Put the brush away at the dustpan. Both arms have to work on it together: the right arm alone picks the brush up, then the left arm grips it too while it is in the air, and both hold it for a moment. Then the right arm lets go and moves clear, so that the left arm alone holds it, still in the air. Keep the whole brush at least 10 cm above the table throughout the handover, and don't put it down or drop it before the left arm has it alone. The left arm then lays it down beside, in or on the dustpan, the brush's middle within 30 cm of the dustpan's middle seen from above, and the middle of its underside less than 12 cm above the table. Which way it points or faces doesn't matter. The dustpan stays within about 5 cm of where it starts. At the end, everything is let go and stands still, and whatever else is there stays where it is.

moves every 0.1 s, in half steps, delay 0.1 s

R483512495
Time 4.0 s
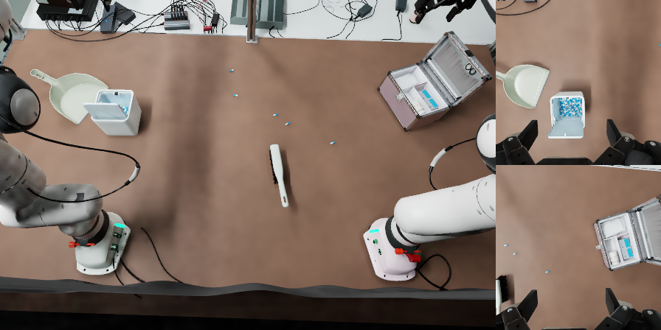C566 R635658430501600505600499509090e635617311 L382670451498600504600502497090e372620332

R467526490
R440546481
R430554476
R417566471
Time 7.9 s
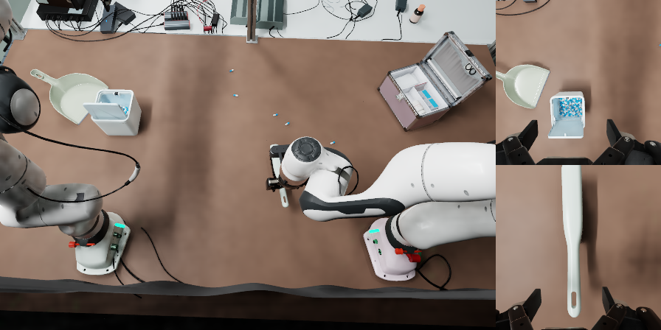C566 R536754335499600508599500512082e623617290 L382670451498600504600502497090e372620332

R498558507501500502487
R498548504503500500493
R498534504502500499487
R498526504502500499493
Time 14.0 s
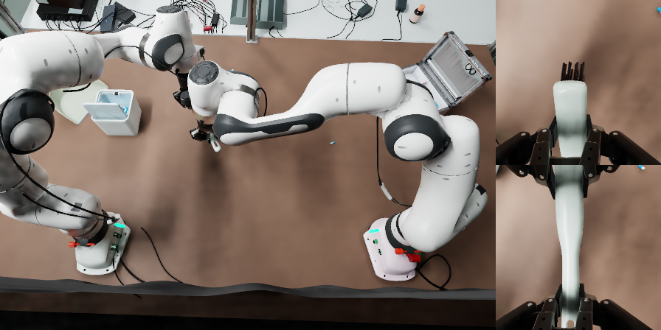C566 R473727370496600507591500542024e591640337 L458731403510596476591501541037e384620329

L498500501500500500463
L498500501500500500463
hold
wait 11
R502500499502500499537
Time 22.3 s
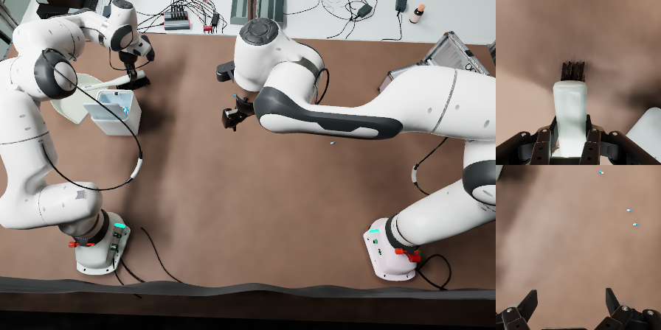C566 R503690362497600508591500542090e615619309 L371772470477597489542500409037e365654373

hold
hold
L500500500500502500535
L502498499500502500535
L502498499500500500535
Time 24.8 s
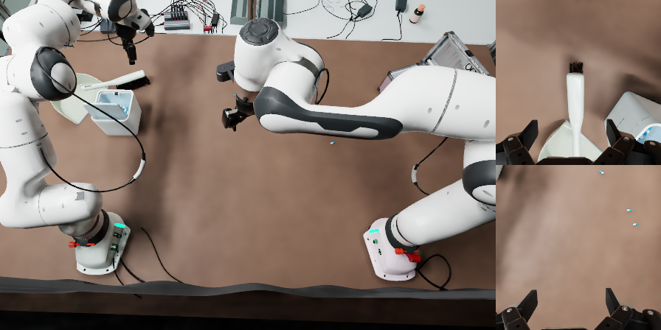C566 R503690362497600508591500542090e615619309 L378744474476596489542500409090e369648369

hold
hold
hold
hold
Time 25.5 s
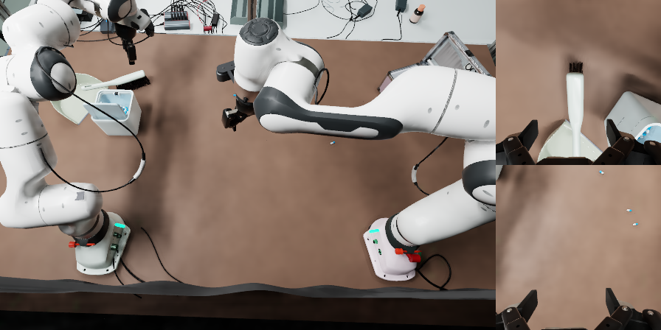C566 R503690362497600508591500542090e615619309 L378744474476596489542500409090e369647369

done
